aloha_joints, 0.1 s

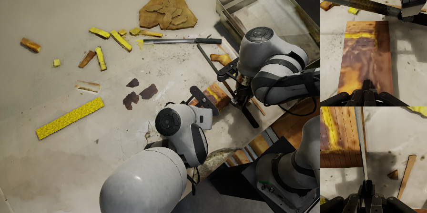R joints 61 -27 -82 -161 -40 130 17, 265 -368 64, -29 4 -95, -1 -100 -3, 17. L joints -22 30 -34 -131 -28 179 67, 346 -208 59, 3 -47 -88, -100 -4 -1, 1. Camera 233 58 943, 24 -19 -95, -61 -79 0
[-0.384, 0.517, -0.585, -2.289, -0.487, 3.125, 1.167, 0.01, 1.057, -0.471, -1.436, -2.813, -0.692, 2.262, 0.298, 0.19]

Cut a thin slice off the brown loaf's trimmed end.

[-0.362, 0.557, -0.604, -2.244, -0.484, 3.120, 1.182, 0.01, 1.316, -0.379, -1.665, -2.781, -0.688, 2.333, 0.308, 0.00]
